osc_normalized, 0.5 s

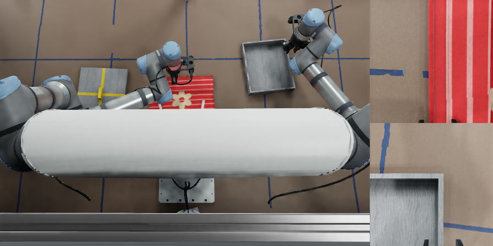R 595 -529 92, 0 0 -100, 10 -100 0, 36. L 485 57 24, -1 -1 -100, -100 -3 1, 37. Camera -155 -6 1602, 25 1 -97, -1 -100 -1

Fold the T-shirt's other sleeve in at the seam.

[0.000, 0.000, 0.000, 0.000, 0.000, 0.000, 0.19, 0.005, -0.008, 0.005, -0.005, -0.002, -0.001, 0.17]
